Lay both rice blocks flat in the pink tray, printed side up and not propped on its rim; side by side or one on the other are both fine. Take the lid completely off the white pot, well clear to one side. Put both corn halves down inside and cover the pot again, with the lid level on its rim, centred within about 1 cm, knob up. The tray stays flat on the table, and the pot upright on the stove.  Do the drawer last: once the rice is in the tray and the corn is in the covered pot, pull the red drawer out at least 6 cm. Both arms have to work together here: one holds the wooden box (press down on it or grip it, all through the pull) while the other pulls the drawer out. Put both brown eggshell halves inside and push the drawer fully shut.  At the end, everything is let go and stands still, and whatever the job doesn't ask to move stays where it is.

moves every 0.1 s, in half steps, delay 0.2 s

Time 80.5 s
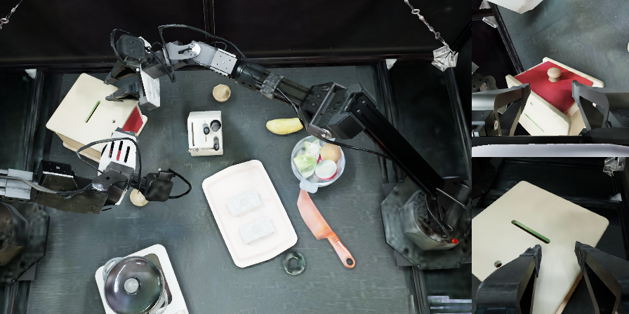C568 R435716379409537483481498598030 L447722349506570571528431566050

R502546496496500495500 L494530529
R502538496496500495500 L495530523
R502538496495500494500 L495530523
R500534497496500495500 L494524519
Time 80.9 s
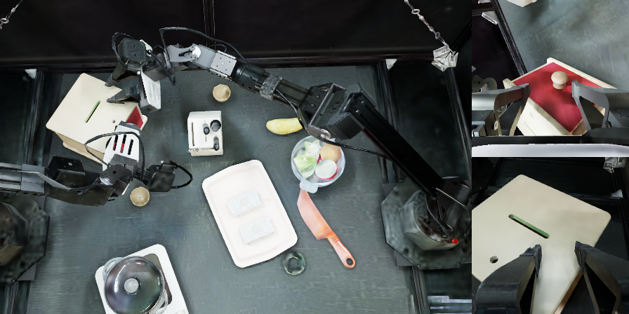C568 R435719379408537484482498598030 L447728357506567574528427563050

R499534496495500496500 L494520516
R501534494495498496500 L493518515
R501532494 L495516514
R502534496 L495516514
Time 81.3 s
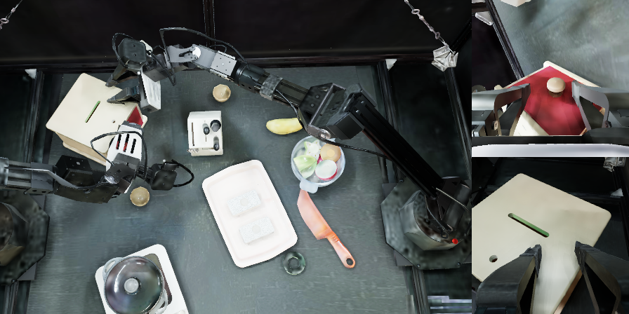C568 R435719379409537484482498598030 L447732359506567574528427563050

R500534497 L492516513
R500534497 L492516513
R500532497 L493510510
R500532497 L491506509
